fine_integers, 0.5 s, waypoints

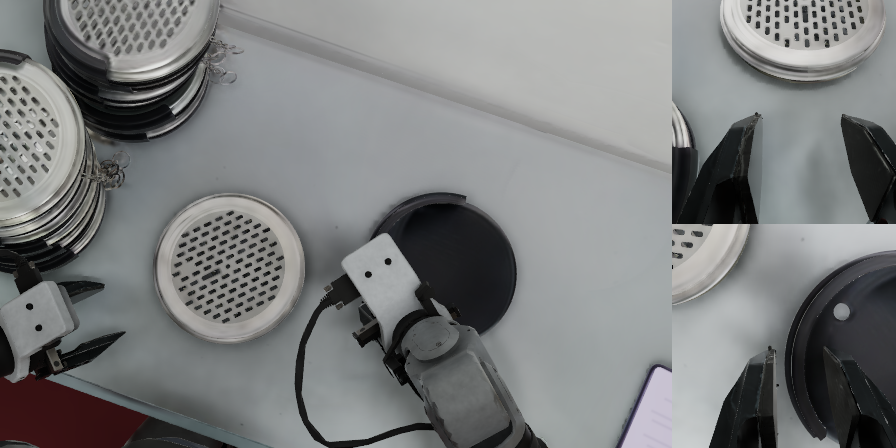R 250 -21 52, 24 42 -88, 86 -51 -1, 26. L 125 210 42, 63 -50 -60, -61 -79 1, 44. Camera 147 -23 991, 16 8 -98, 43 -90 0
24987,-2109,5155,-24528,-13944,-6209,2555,12476,20999,4226,24350,-8282,12079,4388

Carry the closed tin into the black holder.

26984,3279,5282,-19848,-16815,-6648,975,13607,19526,4348,25935,-8704,9772,4436
